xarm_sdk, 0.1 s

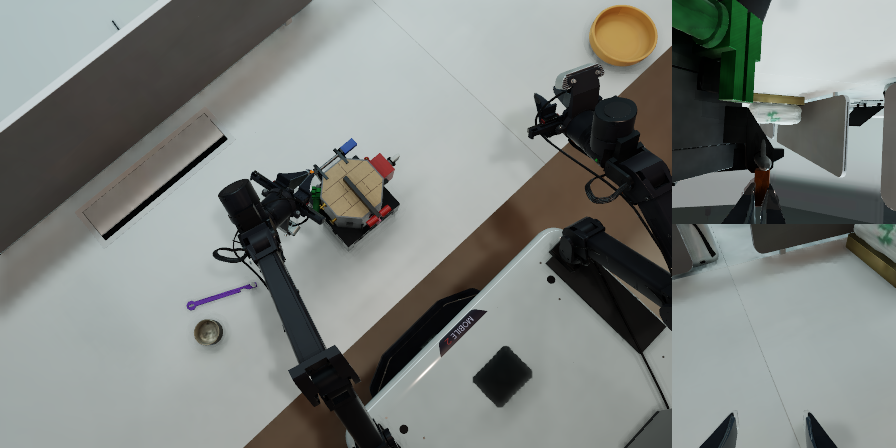R 270 -390 269, 81 -32 -49, -38 -92 -3, 39. L 492 31 178, 17 -86 -48, 98 20 -2, 7. Camera 204 200 1200, 17 -13 -98, -69 -73 -2
right.set_servo_cartesian([270.3, -390.0, 269.0, -175.9, -60.8, -25.9])
right.set_gripper_position(380)
left.set_servo_cartesian([492.3, 31.4, 177.7, -177.1, 61.1, 104.4])
left.set_gripper_position(67)

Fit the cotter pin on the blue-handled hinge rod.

right.set_servo_cartesian([266.8, -401.9, 263.9, -179.6, -59.8, -25.7])
right.set_gripper_position(386)
left.set_servo_cartesian([492.4, 31.5, 175.8, -176.5, 60.7, 104.9])
left.set_gripper_position(292)
